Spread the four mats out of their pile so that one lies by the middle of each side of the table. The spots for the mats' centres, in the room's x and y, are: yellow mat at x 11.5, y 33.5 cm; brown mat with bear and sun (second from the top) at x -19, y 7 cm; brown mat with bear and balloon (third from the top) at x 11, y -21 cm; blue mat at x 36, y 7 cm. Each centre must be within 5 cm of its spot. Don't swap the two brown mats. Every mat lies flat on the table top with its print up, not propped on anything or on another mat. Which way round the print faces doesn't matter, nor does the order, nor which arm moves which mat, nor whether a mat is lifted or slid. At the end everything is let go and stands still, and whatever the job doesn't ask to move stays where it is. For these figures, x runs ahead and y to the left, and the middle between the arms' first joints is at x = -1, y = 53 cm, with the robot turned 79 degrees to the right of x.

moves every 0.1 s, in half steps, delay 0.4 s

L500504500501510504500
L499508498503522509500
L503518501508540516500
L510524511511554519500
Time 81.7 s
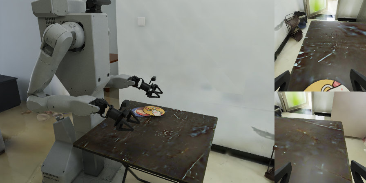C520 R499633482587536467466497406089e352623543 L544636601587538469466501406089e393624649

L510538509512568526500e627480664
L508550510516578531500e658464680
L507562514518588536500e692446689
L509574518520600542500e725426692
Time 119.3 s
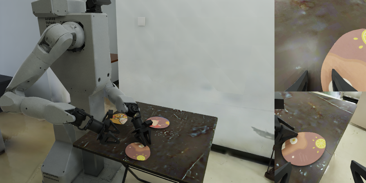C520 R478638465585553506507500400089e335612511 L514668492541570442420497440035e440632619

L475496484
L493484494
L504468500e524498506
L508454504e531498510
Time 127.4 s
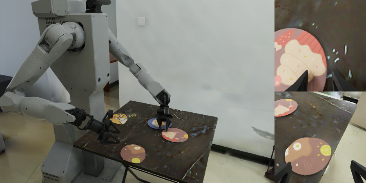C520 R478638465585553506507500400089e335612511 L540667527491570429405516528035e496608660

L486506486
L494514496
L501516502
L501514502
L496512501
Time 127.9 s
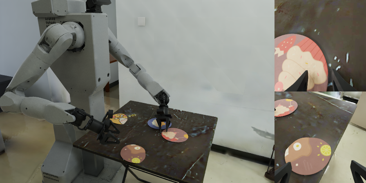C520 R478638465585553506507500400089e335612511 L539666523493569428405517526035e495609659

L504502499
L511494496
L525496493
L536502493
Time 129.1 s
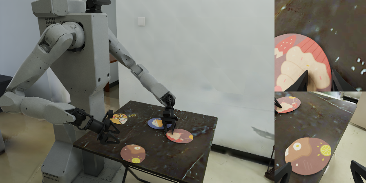C520 R478638465585553506507500400089e335612511 L550668519490569428405516528035e500608649

L565502486
L553504489
L525494493e504498477
L508482497
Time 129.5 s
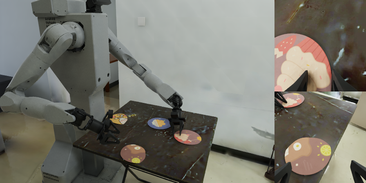C520 R478638465585553506507500400089e335612511 L564668516491569428405516528035e505605640

L492468503
L485460506
L489476506
L496496506
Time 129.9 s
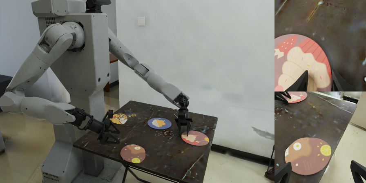C520 R478638465585553506507500400089e335612511 L570665514493569428405518526035e507604636

L502504506
L499504503
hold
L488498507503490501500
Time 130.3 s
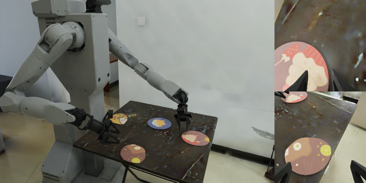C520 R478638465585553506507500400089e335612511 L568660514493569428405518527035e506604639

L477492513501478502500
L457490522498468501500
L458500524501474502500
L448508528501472504500
L464504524503472501500
L441494526498460501500
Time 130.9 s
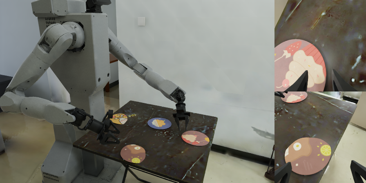C520 R478638465585553506507500400089e335612511 L565657516505569428402518510035e501607645

L423498535499444503500
L404506546499428503500e326588515
L384516556500418504500e281600491
L370518559500406504500e235604459
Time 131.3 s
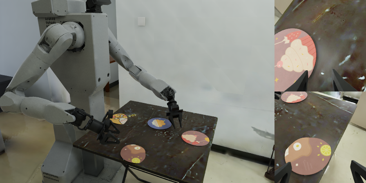C520 R478638465585553506507500400089e335612511 L559657521519570431402518492035e492613652

L357520568500394504500e189598427
L353526582500386506500e162584405
L352534595502378506500e142564385
Re501500497 L370532593503394508500e196546405
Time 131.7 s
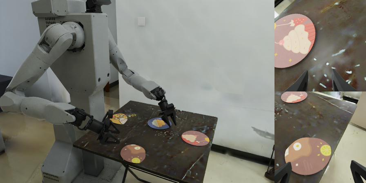C520 R478638465585553506507500400089e335612511 L550658526540568439410519462035e472623652

L378534592505402509500e222530411
Re501500497 L397530585505418509500e281518434
Re501500497 L418526571505438509500e342508458
L427526557503450509500e374500465
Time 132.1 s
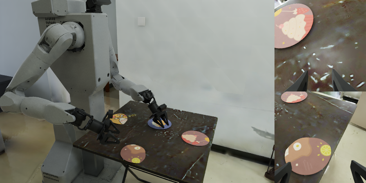C520 R478638465585553506507500400089e335612511 L540659528557566451424518437035e449630646

L449532529501472508500e427498482
L477532502498494505500
L503514497
L516498509
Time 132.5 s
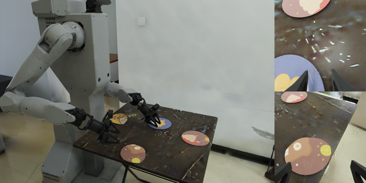C520 R478638465585553506507500400089e335612511 L531663539568568472448518417035e431633640

L510496505
L504496500
L504496499
L504494499
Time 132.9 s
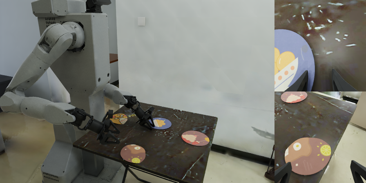C520 R478638465585552506507500400089e335612511 L526668539565571473449515415035e424633639

L504496499
L502496499
hold
hold
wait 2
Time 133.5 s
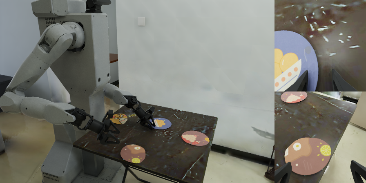C520 R478638465585552506507500400089e335612511 L526667539566570473449515415035e424633639

L509506501502496499500
L518512502502490499500
L513514501500494500500
L502512495
L500500500500500500500
L500500500500500500500
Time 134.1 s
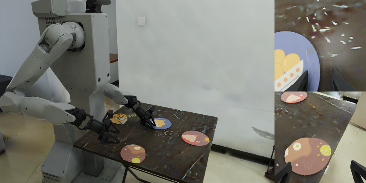C520 R478638465585552506507500400089e335612511 L528668540567570476452517414035e424633638

L502496499
hold
L498504501
L497504499
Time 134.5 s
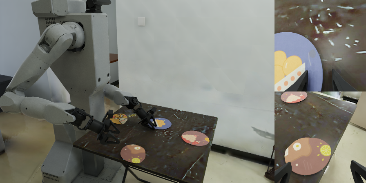C520 R478638465585552506507500400089e335612511 L529667539568569476453516413035e424633637

L497492499
L500482500
L500472500
L499468498
L500480500
L500494500
hold
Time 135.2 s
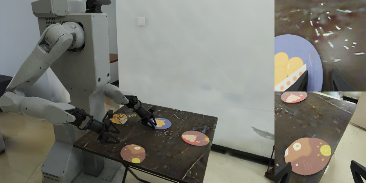C520 R478638465585552506507500400089e335612511 L529665539568569476452517414035e424633637

hold
hold
L498504501
L498506501
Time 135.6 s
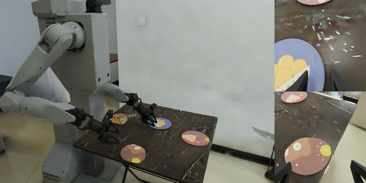C520 R478638465585552506507500400089e335612511 L529662539568569476453517414035e424633637

L496514501
L496518500501502502500
L496516500
L498510501
L497512499e513500512
L497514499e516500513
L501514502
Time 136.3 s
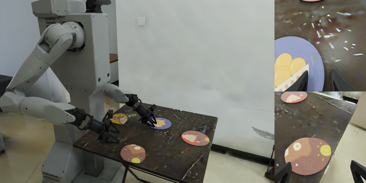C520 R478638465585552506507500400089e335612511 L529664540568570477452517414035e424633637

L503510503
L503508501
L502508499
L502508499
